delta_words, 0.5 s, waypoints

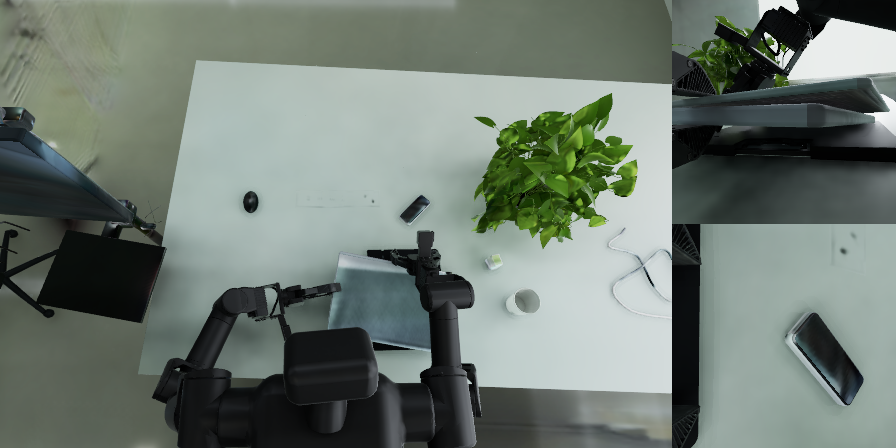R 266 1336 417, -5 79 61, 100 4 3, 108. L 9 1264 268, 97 11 21, -12 99 2, 26. Camera 1343, 0 93 36, 100 -1 0

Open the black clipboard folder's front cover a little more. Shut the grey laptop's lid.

R down 15 near 12 tipnear 2 L left 11 down 11 near 1 tipright 1 close 26
